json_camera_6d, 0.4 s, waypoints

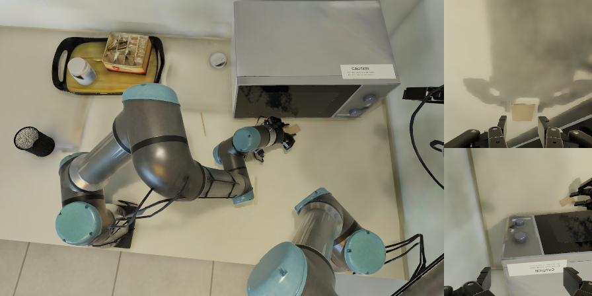R 495 -127 661, 3 -19 98, -100 -9 1, 88. L 265 -67 1055, 64 -14 76, -49 -83 26, 43. Camera 1012, 1 -30 -95
{"right": {"position": [0.495, -0.127, 0.661], "rotation": [-0.088, 0.978, 0.191, -0.996, -0.093, 0.013], "gripper": 0.088}, "left": {"position": [0.265, -0.067, 1.055], "rotation": [-0.595, 0.533, 0.601, -0.488, -0.835, 0.256], "gripper": 0.043}}

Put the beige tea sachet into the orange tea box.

{"right": {"position": [0.495, -0.127, 0.661], "rotation": [-0.088, 0.978, 0.191, -0.996, -0.093, 0.013], "gripper": 0.088}, "left": {"position": [0.268, -0.064, 1.073], "rotation": [-0.595, 0.535, 0.600, -0.489, -0.833, 0.258], "gripper": 0.043}}
